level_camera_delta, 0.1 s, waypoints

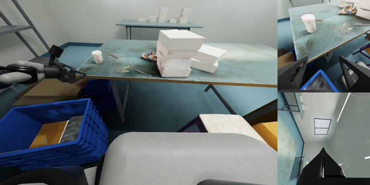R 508 -169 524, 45 -23 87, -16 -97 -17, 0. L -322 262 391, 45 50 74, 85 1 -52, 89. Base. Camera 304, 1 73 69, 100 -2 0

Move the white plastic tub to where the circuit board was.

R501501500500500501500 L501500500500500501501 B505500500
